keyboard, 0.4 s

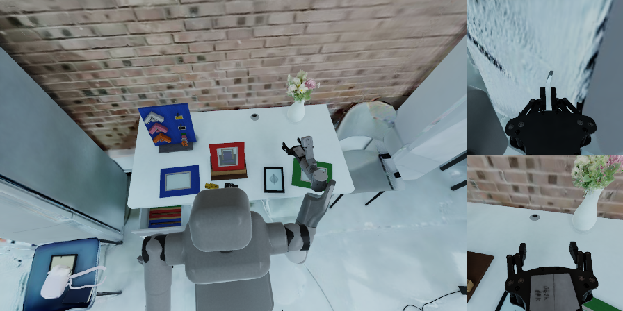R 271 1000 607, -28 28 92, 96 -1 29, 70. L -399 1423 228, -7 43 90, -3 -90 43, 8. Camera 1220, -1 88 47, 100 1 0

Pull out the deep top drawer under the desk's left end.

L> d3 r1 s30 k1 x8
